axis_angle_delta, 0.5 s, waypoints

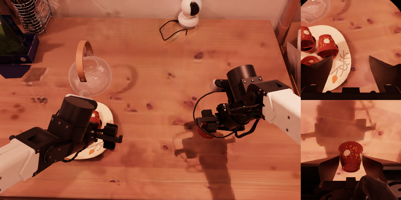R 369 -169 95, 22 33 -92, -23 93 29, 43. L 348 128 127, 61 -22 -76, -26 -96 7, 62. Camera -12 -10 769, 58 1 -82, 0 -100 -1

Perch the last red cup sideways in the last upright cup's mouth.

right position: -3.3 10.9 4.4; rotation: 0.73 0.56 0.38 25.9; gripper: 3.0
left position: -5.7 -7.0 3.2; rotation: -0.35 -0.51 -0.79 30.1; gripper: 6.1
